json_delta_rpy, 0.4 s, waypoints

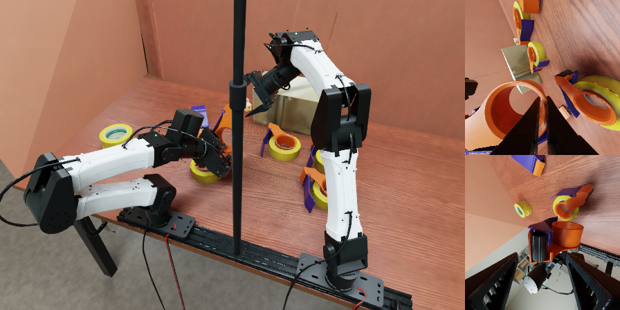R 295 108 279, -26 71 -66, -29 -71 -65, 69. L 230 147 151, 78 -35 -52, -37 42 -83, 9. Camera -396 -123 733, 70 26 -67, 35 -94 0

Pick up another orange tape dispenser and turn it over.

{"right": {"position": {"x": -13.0, "y": 21.3, "z": -10.8}, "rotation": {"roll": 0.2, "pitch": -0.4, "yaw": -1.8}, "grip": 0.70}, "left": {"position": {"x": -0.1, "y": -0.1, "z": 0.0}, "grip": 0.00}}
